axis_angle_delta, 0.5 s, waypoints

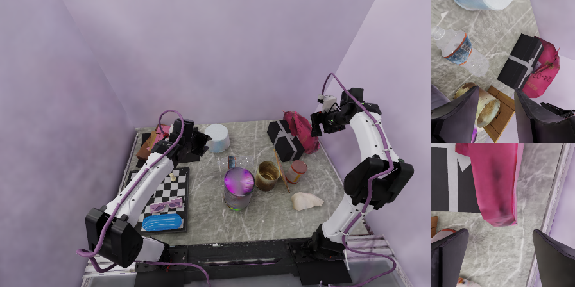R 443 -420 215, 58 5 -81, 20 -98 8, 71. L 385 103 254, 71 -29 -64, 52 -39 76, 40. Camera -82 72 826, 63 -1 -78, -5 -100 -3

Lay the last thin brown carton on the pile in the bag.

right position: 0.0 0.0 0.0; rotation: -0.31 -0.94 0.10 0.1; gripper: 7.1
left position: -6.9 -19.4 -2.6; rotation: 0.56 0.02 -0.83 32.7; gripper: 4.0
